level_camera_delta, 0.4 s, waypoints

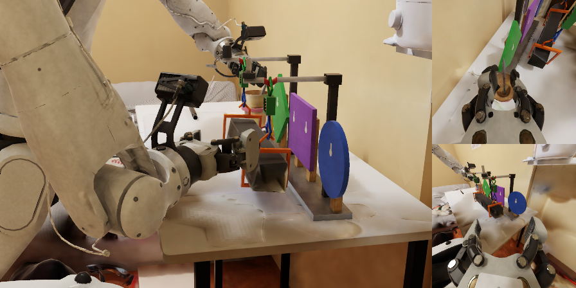R 20 230 775, 55 -7 83, 83 -2 -55, 100. L 122 266 1499, 53 40 -74, -81 0 -58, 24. Camera 445, 0 29 96, 100 0 0

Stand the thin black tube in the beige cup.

R500500500500500500499 L467489545513505505501
